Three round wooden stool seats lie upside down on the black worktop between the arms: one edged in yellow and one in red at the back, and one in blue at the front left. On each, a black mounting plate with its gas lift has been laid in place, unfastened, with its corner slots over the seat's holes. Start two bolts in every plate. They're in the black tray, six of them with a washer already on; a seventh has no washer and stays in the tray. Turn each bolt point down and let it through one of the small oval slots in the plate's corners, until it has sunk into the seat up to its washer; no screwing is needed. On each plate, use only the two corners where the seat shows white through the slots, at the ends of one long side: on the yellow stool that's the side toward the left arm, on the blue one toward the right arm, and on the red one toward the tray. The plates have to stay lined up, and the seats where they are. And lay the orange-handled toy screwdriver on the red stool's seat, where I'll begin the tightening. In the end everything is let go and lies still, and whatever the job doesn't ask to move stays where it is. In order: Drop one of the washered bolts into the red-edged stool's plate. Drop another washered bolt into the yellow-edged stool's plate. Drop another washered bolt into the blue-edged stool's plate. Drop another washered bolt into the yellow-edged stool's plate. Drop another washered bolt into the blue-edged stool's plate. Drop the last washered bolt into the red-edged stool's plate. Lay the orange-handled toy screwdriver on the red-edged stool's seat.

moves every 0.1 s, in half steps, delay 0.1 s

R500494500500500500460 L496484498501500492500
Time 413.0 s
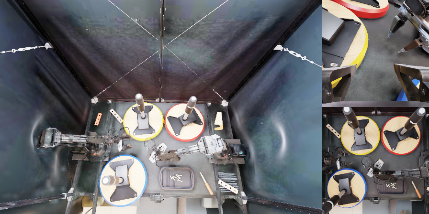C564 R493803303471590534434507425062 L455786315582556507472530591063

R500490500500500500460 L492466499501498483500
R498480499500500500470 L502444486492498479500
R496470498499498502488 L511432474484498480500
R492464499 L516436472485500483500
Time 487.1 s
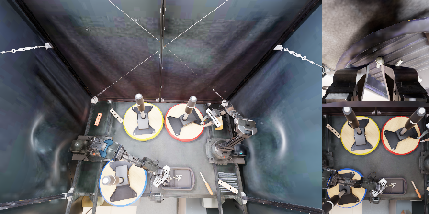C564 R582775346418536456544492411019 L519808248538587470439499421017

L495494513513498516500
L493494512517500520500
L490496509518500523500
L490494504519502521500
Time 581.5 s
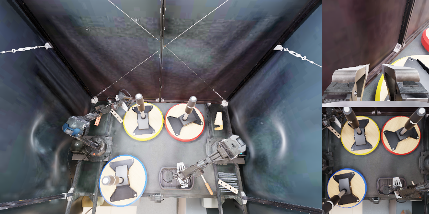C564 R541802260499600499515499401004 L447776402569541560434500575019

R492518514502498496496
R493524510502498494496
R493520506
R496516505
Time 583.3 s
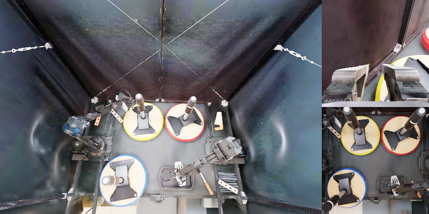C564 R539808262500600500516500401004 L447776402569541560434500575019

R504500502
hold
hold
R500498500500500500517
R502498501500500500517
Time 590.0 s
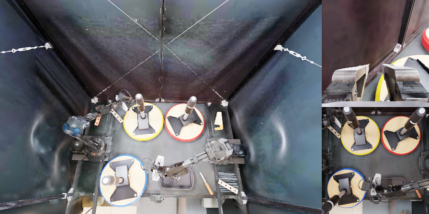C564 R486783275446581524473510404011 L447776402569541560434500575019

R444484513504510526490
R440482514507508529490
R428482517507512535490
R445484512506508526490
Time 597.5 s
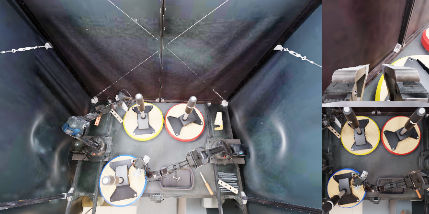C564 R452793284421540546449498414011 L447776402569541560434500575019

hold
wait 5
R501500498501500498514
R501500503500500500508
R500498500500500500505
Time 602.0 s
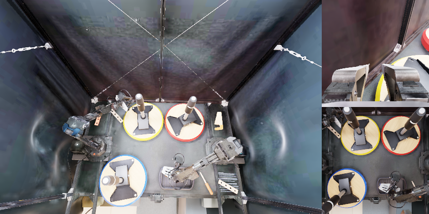C564 R521790262477597511410475537019 L447776402569541560434500575019

R568518477466530494500
R568522479466530494500
R547516485476520496500
R541520489480518496500
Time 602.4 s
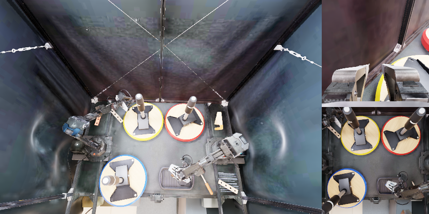C564 R531792258480598495417485554019 L447776402569541560434500575019

R539520490483518495500
R538522492483520495500
R533520494484516496500
R526520494488512497500
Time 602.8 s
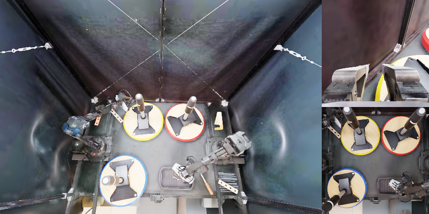C564 R536794257480597488422492562019 L447776402569541560434500575019

R520522498493510497500
R518522499495508496500
R518524499495506496500
R521524496493506495500
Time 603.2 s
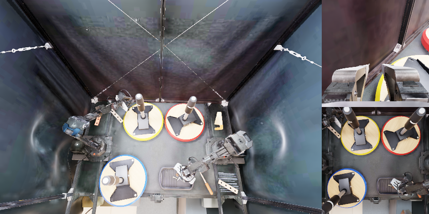C564 R538796256480597484425495566019 L447776402569541560434500575019

R519522497493506497500
R515518500497506497500
R513514501
R510510502
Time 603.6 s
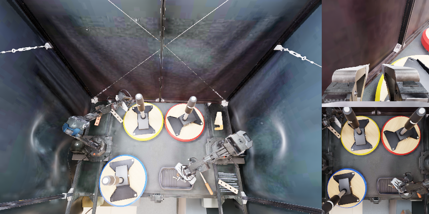C564 R539798255480596482427498568019 L447776402569541560434500575019

R511510500
R511510500
R509510499
R509508499
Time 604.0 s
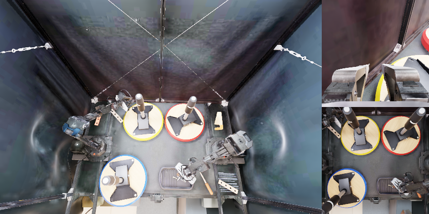C564 R540799255480596482427498568019 L447776402569541560434500575019

R507506499
R503504499
hold
hold
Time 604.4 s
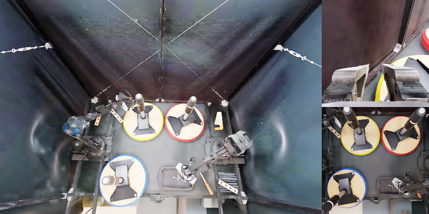C564 R540799255481596482427498568019 L447776402569541560434500575019

R499514497499500497500
R499528497
R501526498
R499524502502500496500
R501524503504498495500
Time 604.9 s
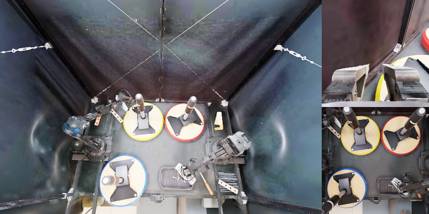C564 R540802255481597481428499569019 L447776402569541560434500575019

R501524503
R499518502
R497516501
R500520500502498496500
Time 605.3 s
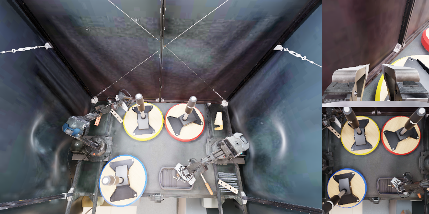C564 R540806255483597482428500569019 L447776402569541560434500575019

R502516501
R501514503
R499510502
R497506501
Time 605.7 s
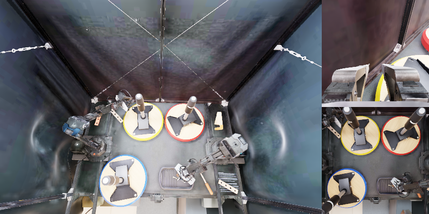C564 R541808255484597483427501569019 L447776402569541560434500575019

R499506502
R499504502
R499504502
R498502504
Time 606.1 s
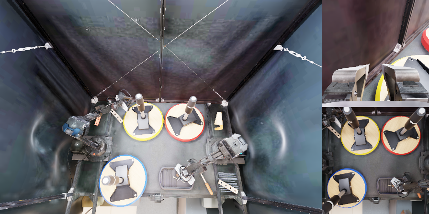C564 R541808255484597483427501569019 L447776402569541560434500575019

hold
hold
hold
R500500500502500501480
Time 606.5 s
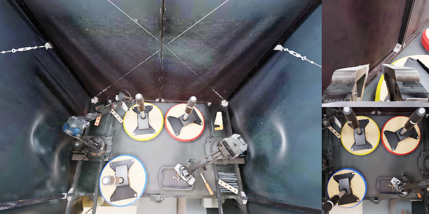C564 R541809255485597483427501568019 L447776402569541560434500575019

R497500501502500501480
R500500500500500500488
R498498499500500500489
R500500500500502500489
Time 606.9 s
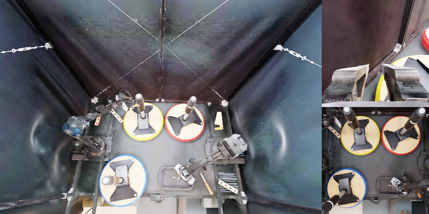C564 R540809255485597483427500568012 L447776402569541560434500575019

hold
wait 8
R500492500
R500486500
R500470500
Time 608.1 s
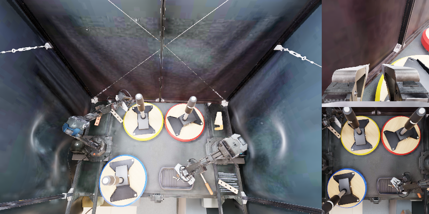C564 R541809255485598484427500569012 L447776402569541560434500575019

R496452498
R494436515506496500490
R492430529514492497490
R490436554525488493490
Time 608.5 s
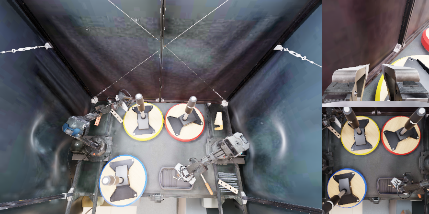C564 R541802257487598487426499567012 L447776402569541560434500575019

R487444571532486492490
R490460554522492494490
R489462556524490495490
R491462568529486493490
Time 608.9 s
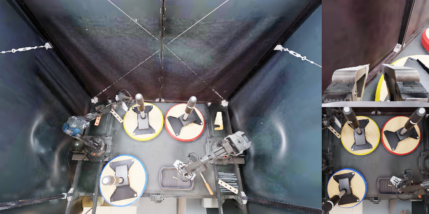C564 R541795266494600502421494561012 L447776402569541560434500575019

R490460580536484491490
R490464585537484490490
R490468585538484488490
R491472587540482489490
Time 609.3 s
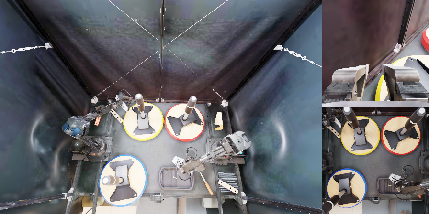C564 R540790279499597523415487551012 L447776402569541560434500575019

R491476587540482489490
R491478587540482487490
R491480587539484486490
R491480587540484487490
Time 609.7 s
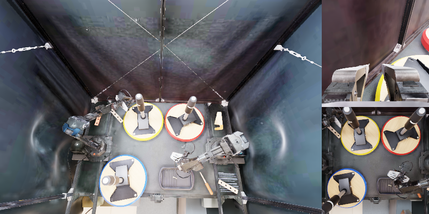C564 R539786293503589545409483538012 L447776402569541560434500575019

R491480587540484487490
R491482587540484487490
R497486590541484485490
R500490593542484483490
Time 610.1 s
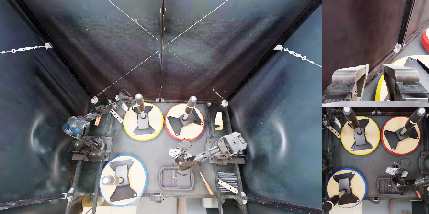C564 R537783307503576564405482525012 L447776402569541560434500575019

R502494592542482483490
R499496589542484483490
R502496562529488488490
R503500554524490489490
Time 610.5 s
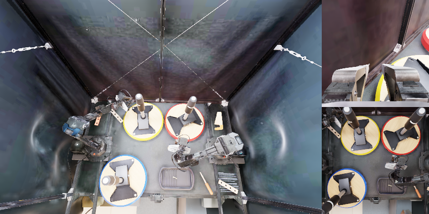C564 R536782321501560580402485512012 L447776402569541560434500575019

R502502551524490489490
R502504551523492488490
R503504545519492491490
R505502530513496495490
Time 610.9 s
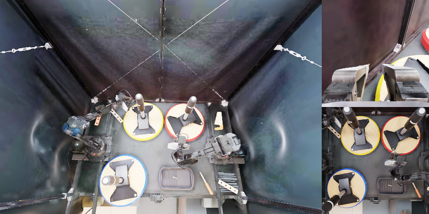C564 R535783329499548588401490504012 L447776402569541560434500575019

R507506525510498496490
R506510522509498495490
R506512522509498495490
R506512522509498495490
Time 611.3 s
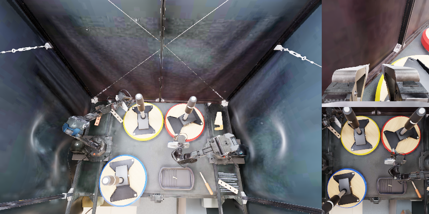C564 R535784331498545589400491502012 L447776402569541560434500575019

R507510520509498495490
R505510519509498495490
R506506516506498496490
R508504512
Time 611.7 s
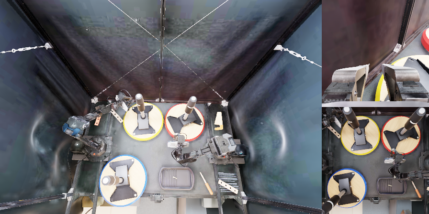C564 R535786333497542591400493500012 L447776402569541560434500575019

R506500511
R507500509
R509500510
R507498509
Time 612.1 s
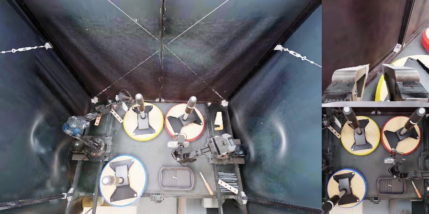C564 R535786333496541591400493499012 L447776402569541560434500575019

R508500508
hold
hold
hold
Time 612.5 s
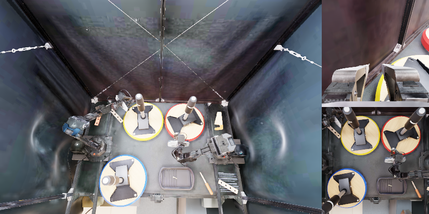C564 R536786334497541591400494500012 L447776402569541560434500575019

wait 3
R500506500501502498490
R504512502
R506516502502502494490
R502516501
R504518502502500494490
R502514501
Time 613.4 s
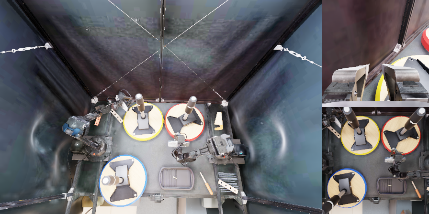C564 R537788335499540592400496500012 L447776402569541560434500575019

R503512499500500496490
R503512499
R503510499500500496490
R503512499
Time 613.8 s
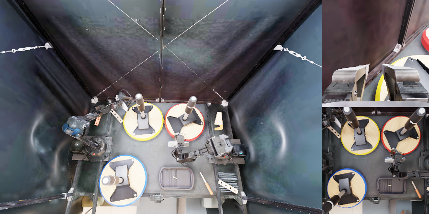C564 R537790335499539592400497500012 L447776402569541560434500575019

R503512499500500496490
R503514499
R503512499500500494490
R503512499
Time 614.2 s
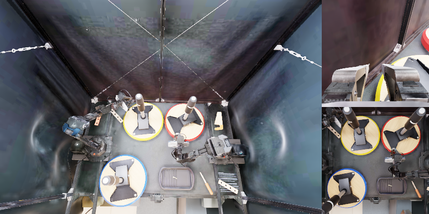C564 R537791335500539592400499500012 L447776402569541560434500575019

R503510499
R502506501
R500504500
R500504500
R501504498
R501504498
R501504498
R501504498
hold
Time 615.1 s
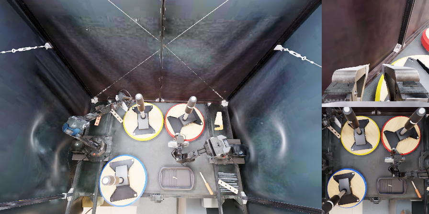C564 R537792335501538592400501500012 L447776402569541560434500575019

hold
hold
R500500500500500500514
R501500498501500498507
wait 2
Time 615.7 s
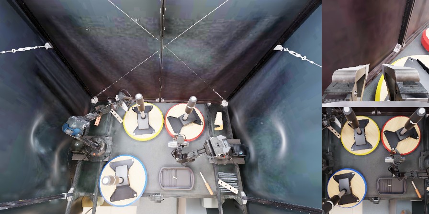C564 R538793335502539592400502501019 L447776402569541560434500575019

R497496501
hold
hold
R496498500
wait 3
R505488483496498500500
R512476466492496499500
R524472443483494499500
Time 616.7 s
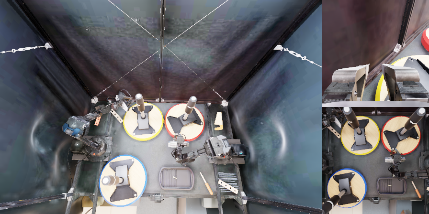C564 R538792334502539592400503501019 L447776402569541560434500575019

R535474428479492498500
R541480424475490498500
R545486424474490495500
R547490424472490495500
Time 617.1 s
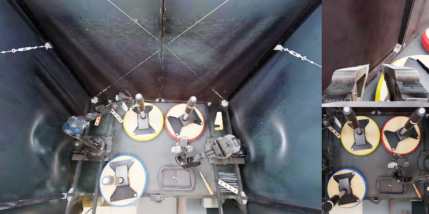C564 R543788322498550586400504496019 L447776402569541560434500575019

R547494424472490495500
R549498425471490496506
R550500423471490496506
R549502425472490495500
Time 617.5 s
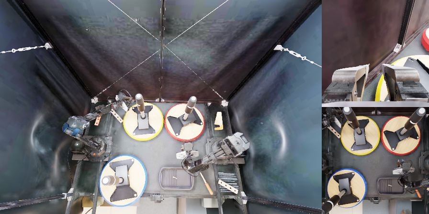C564 R550786309495564577401505490022 L447776402569541560434500575019

R549502425472490495500
R549504425470490494500
R547506424472488495500
R549506425472490495506
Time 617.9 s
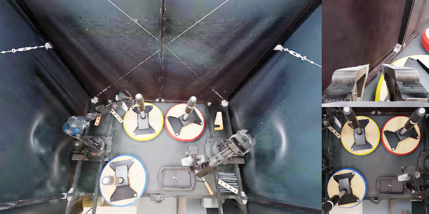C564 R557786296493576564402505483024 L447776402569541560434500575019

R550508423472488495506
R551508426473488493500
R549510425473488493500
R551512426471490492500
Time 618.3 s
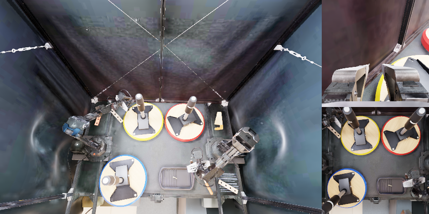C564 R565787283492586550403504476029 L447776402569541560434500575019

R550512428471490492500
R548512427470488494507
R548514427472488495507
R548514427472488495500
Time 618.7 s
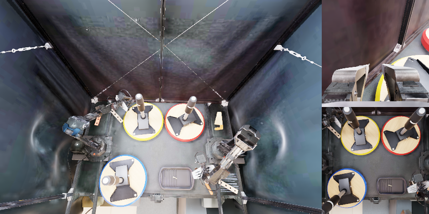C564 R572788270492594534405503470033 L447776402569541560434500575019

R550516428473490493500
R552518429473490493500
R550518428472490495500
R549520432474490495500
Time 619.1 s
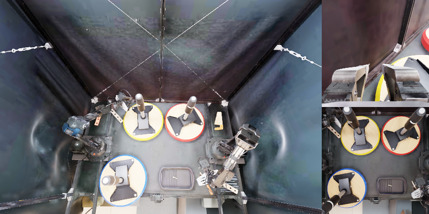C564 R580790258493598518407500463035 L447776402569541560434500575019

R544522438476492494500
R539522449479494493500
R533520458483496495500
R528522470489496495500
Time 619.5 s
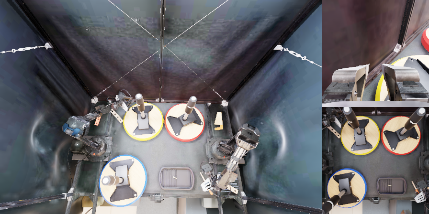C564 R586792247495600503409496459035 L447776402569541560434500575019

R525524478493496497500
R520526484495498496500
R516524487495498496500
R515522489
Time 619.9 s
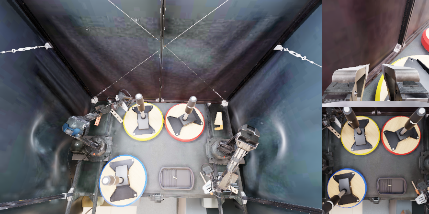C564 R588795243496600497410495458035 L447776402569541560434500575019

R515520491497498497500
R517522492497498497500
R517522492496498498500
R515518495
